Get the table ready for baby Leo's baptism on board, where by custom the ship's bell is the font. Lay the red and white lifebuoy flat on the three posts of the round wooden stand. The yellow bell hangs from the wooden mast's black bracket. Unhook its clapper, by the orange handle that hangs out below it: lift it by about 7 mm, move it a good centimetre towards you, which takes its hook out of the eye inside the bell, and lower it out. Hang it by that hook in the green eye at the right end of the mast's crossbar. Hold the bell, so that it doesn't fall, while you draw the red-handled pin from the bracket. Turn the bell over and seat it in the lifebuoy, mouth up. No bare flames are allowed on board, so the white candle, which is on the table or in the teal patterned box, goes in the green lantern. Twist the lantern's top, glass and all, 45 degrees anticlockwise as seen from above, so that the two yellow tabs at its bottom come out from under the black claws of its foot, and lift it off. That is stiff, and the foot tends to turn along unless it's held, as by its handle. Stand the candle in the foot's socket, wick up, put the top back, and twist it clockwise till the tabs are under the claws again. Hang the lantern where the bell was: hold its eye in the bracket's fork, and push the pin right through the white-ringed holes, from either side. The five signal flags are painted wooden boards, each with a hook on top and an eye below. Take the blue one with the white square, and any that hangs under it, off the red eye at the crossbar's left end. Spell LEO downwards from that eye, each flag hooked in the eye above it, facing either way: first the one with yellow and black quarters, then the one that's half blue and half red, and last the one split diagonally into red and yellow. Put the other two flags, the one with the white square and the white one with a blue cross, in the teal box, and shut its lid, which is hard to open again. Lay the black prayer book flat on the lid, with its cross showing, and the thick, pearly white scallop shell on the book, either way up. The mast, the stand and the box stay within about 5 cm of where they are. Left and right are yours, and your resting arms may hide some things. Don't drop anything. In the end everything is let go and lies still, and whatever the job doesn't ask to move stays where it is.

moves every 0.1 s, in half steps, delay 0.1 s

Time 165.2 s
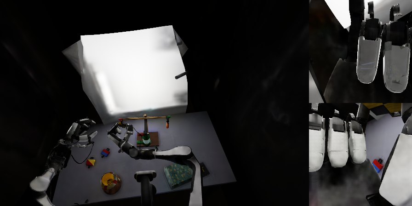C549 R444730402514549586599499485052 L412699376596496529471477593039

R493496507
R496496508
R497498507
R501498509
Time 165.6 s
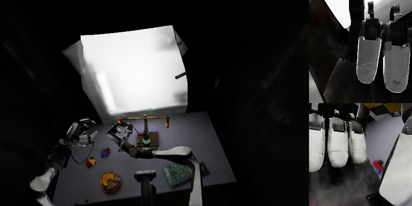C549 R443730403514548587599499485052 L412699376596496529471477593039

R505496511
R504496509
R502502503
R499508498
